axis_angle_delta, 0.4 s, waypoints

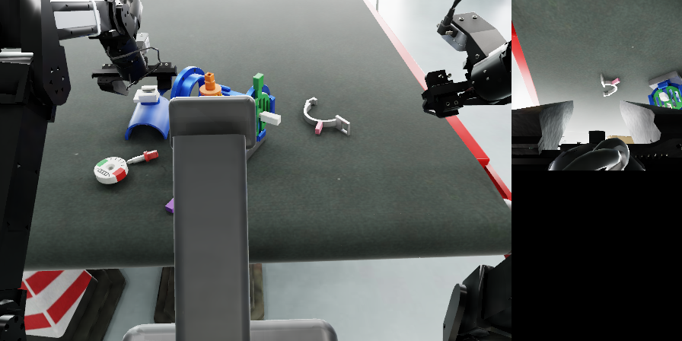R 315 -308 203, 62 16 -77, -26 96 -1, 59. L 606 209 73, 50 0 -87, 2 100 1, 72. Camera -163 -18 507, 75 -2 -66, -3 -100 -1

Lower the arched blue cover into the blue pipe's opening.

right position: 0.0 0.0 0.0; rotation: 0.45 0.74 -0.50 0.1; gripper: 6.0
left position: 0.7 0.0 -1.3; rotation: -0.23 -0.97 0.01 0.2; gripper: 6.8
